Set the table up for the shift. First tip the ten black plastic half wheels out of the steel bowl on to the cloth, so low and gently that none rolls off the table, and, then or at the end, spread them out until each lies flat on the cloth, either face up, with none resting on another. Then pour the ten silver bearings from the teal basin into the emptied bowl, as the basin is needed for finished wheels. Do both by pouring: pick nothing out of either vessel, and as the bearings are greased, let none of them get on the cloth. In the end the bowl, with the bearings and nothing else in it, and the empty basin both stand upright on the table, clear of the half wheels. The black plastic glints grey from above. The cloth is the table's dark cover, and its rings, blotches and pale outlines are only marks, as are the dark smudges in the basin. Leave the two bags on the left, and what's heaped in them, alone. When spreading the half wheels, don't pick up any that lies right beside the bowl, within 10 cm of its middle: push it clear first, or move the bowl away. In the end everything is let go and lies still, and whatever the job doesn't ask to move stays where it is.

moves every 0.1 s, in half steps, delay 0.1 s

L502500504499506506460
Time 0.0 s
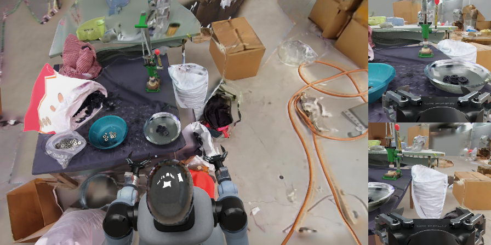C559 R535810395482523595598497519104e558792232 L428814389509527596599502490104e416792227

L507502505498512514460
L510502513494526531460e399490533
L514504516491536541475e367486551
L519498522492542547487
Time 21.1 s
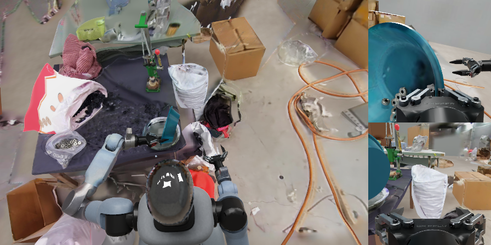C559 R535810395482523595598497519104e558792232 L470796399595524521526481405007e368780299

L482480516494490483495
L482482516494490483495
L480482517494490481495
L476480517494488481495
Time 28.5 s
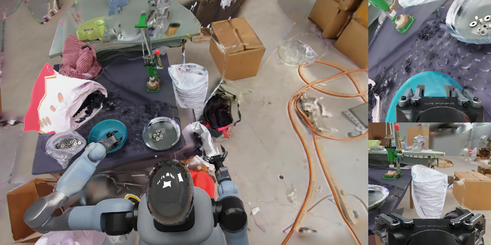C559 R535810395482523595598497519104e558792232 L393817424511567574563553443041e350750287

L560498579499444460500
L560498579497442460500
L548508579489436463500e526470644
L557510584487430459500e560522642
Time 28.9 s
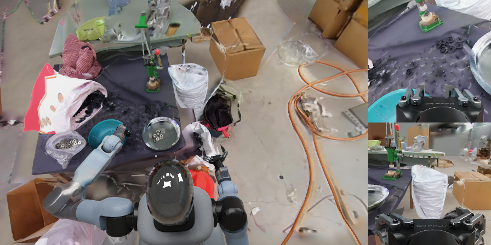C559 R535810395482523595598497519104e558792232 L405819440498568573594526478041e361764308

L561508585489432459500e587552630
L563504581491440461500e597556613
L540500558495460474500
L517496538498474484500
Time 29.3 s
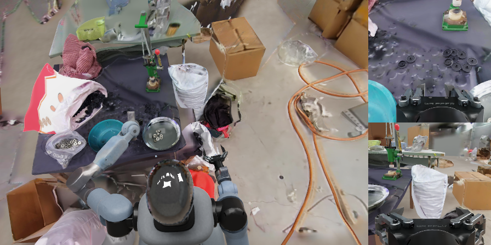C559 R535810395482523595598497519104e558792232 L415821453489574566599503514041e372769326

L506496519499486492500e513492525
L503496508e497484510
L497494504
hold
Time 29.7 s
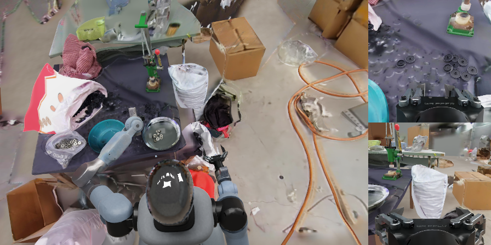C559 R535810395482523595598497519104e558792232 L415821454488575565598501518041e375769329

L500496502
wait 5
L504508514506500497500
L507516527509500495500
L514542549513500492500e514502514
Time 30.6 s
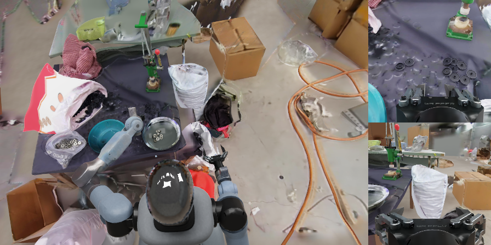C559 R535810395482523595598497519104e558792232 L416821457489572568598498518040e377770330

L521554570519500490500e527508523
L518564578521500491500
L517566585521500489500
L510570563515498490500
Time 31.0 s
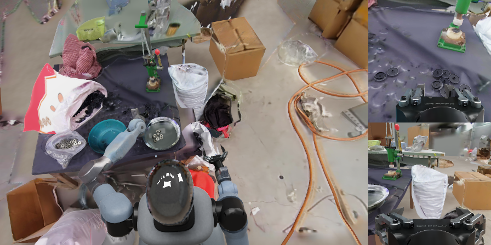C559 R535810395482523595598497519104e558792232 L423830475496560580598486515040e383772334

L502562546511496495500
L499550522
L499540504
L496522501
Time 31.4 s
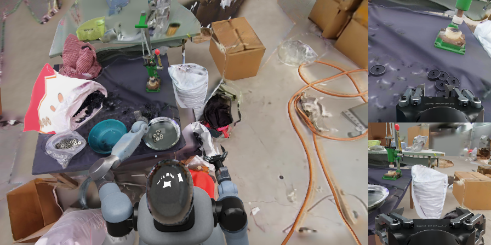C559 R535810395482523595598497519104e558792232 L423840481496555583597483516040e390776337

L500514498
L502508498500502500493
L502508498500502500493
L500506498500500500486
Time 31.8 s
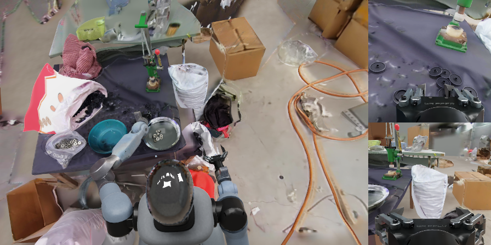C559 R535810395482523595598497519104e558792232 L423841481497555583597483515035e391776337

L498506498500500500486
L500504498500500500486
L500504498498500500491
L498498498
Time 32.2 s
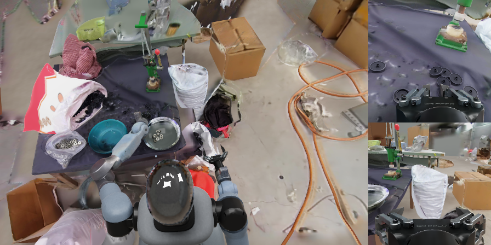C559 R535810395482523595598497519104e558792232 L423842481497556583597483515019e391777337

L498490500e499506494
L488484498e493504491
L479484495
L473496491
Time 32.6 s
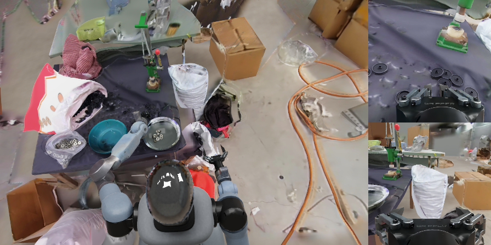C559 R535810395482523595598497519104e558792232 L420840480497556583597483515017e389777336

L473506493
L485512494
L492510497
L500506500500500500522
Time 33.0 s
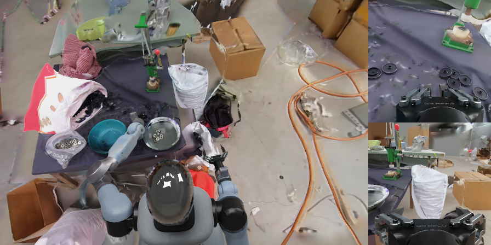C559 R535810395482523595598497519104e558792232 L417841479497556583597483515017e387777335

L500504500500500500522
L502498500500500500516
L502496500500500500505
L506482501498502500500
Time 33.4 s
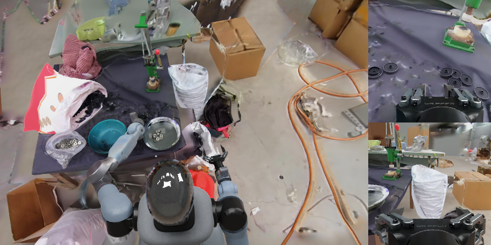C559 R535810395482523595598497519104e558792232 L417841479497556583597483515039e387776335

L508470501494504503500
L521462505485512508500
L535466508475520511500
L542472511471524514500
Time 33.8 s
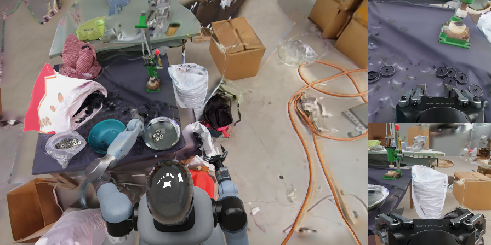C559 R535810395482523595598497519104e558792232 L421837478500566575599490509039e388772339

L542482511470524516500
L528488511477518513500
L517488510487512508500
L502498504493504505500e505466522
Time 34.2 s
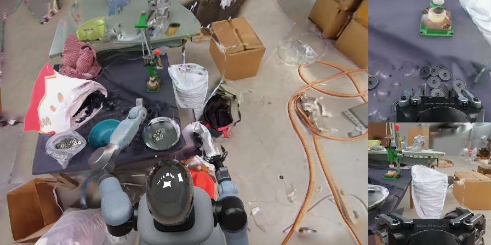C559 R535810395482523595598497519104e558792232 L428835480504578562600499495039e392764348

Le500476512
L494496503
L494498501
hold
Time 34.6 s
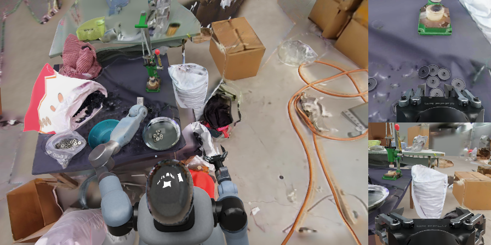C559 R535810395482523595598497519104e558792232 L428835480503579562600500495039e393761350

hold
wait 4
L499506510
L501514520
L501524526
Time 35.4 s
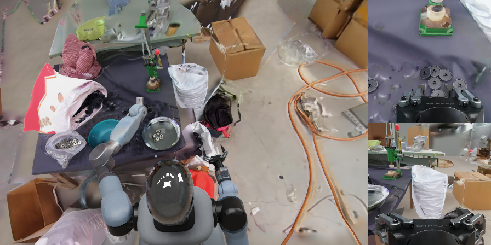C559 R535810395482523595598497519104e558792232 L428836483504579562600500495039e396760352

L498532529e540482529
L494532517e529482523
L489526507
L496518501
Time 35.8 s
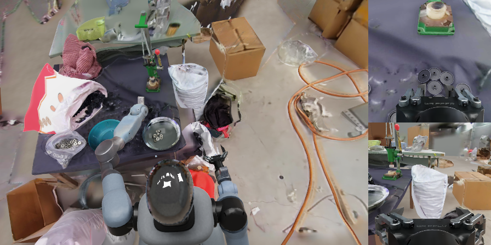C559 R535810395482523595598497519104e558792232 L427841486503579562600500495039e400758355

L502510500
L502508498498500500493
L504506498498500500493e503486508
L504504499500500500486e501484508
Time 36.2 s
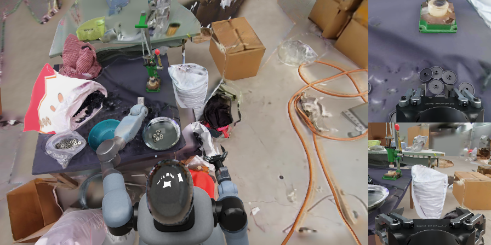C559 R535810395482523595598497519104e558792232 L428843485503579561600499496034e401758355

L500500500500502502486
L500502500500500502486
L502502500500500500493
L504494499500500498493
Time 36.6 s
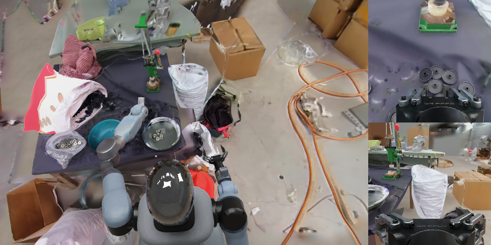C559 R535810395482523595598497519104e558792232 L427843486503579561600500495031e401756356

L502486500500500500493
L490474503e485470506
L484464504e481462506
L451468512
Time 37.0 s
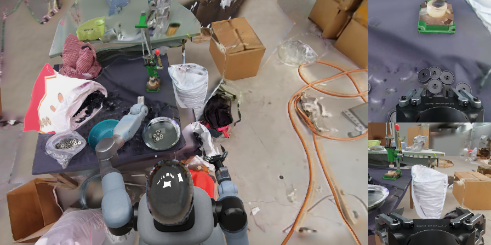C559 R535810395482523595598497519104e558792232 L425838486503579561600500495031e399753356

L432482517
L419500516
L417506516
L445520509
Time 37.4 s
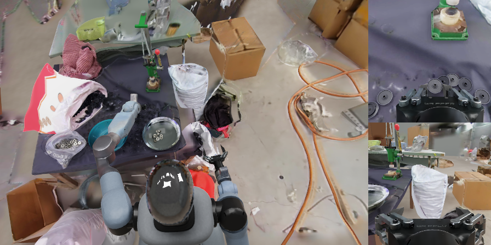C559 R535810395482523595598497519104e558792232 L413838488504579561600500494031e398750357

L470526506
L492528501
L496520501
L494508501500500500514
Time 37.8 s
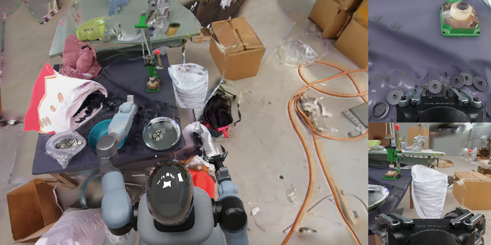C559 R535810395482523595598497519104e558792232 L410842489503579561600500495032e401752358

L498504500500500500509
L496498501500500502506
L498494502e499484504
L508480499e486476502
